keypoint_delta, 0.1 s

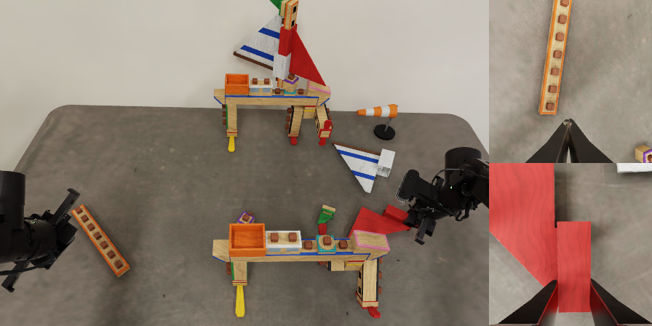R 401 667 397, -13 96 26, 53 -15 83, 24. L -306 534 272, 3 88 48, 54 -42 73, 0. Camera 716, 1 76 65, 100 -1 0

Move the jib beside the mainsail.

R501505501513496524487502484 L500500500
